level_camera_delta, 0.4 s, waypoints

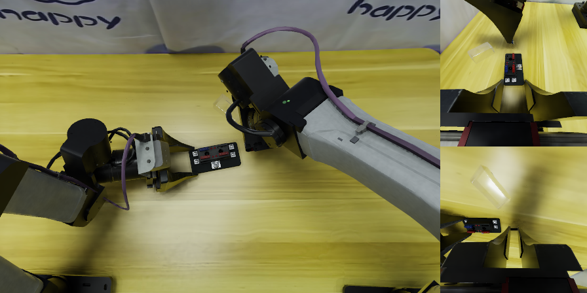R 68 593 157, -8 95 30, 98 2 19, 18. L -66 612 115, 96 24 16, 16 0 -99, 50. Camera 629, -1 97 23, 100 1 0

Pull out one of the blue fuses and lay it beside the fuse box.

R502505493492498499486 L498502503500497501485
